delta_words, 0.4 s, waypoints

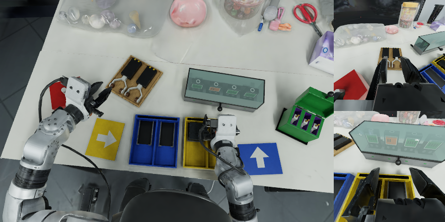R 156 639 214, 3 45 89, 100 -2 -2, 65. L -173 544 271, 48 35 81, 86 -1 -50, 27. Camera 692, 0 94 35, 100 0 0

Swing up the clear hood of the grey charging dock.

R right 7 up 5 away 5 tipaway 1 cw 9 tipleft 1 close 1 L right 0 tipaway 0 open 1
